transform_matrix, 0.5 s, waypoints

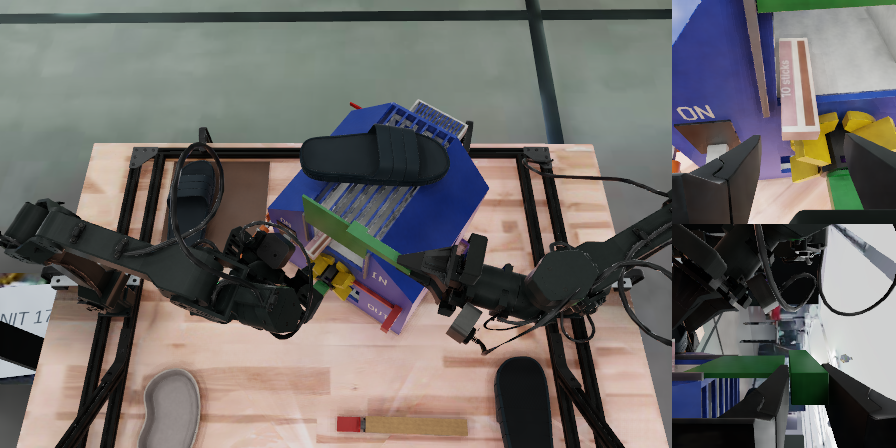R -56 -89 390, 29 96 0, 1 0 100, 16. L 6 68 246, 60 -51 -61, -65 -76 -1, 44. Camera -299 -2 1020, 43 1 -90, 1 -100 -1
right matrix: -0.956 0.005 0.294 -0.056 0.295 0.001 0.956 -0.089 0.005 1.000 -0.003 0.390; gripper: 0.016
left matrix: 0.463 -0.649 0.604 0.006 -0.403 -0.761 -0.509 0.068 0.790 -0.008 -0.613 0.246; gripper: 0.044

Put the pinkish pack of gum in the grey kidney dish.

right matrix: -0.955 0.006 0.295 -0.056 0.295 0.002 0.955 -0.089 0.005 1.000 -0.004 0.390; gripper: 0.005
left matrix: 0.480 -0.615 0.625 0.025 -0.380 -0.788 -0.484 0.052 0.791 -0.005 -0.612 0.229; gripper: 0.045
